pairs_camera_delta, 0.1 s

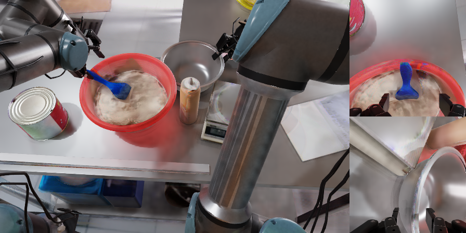R 172 -224 953, -62 53 57, -75 -18 -64, 46. L -259 -163 811, 26 41 87, 34 -89 31, 79. Camera 781, -1 -53 -85

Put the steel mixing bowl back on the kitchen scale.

R: grip=-1 | L: position x=-20 y=-1 z=-1 rotation rx=+0.0 ry=-1.0 rz=+3.2 grip=+1
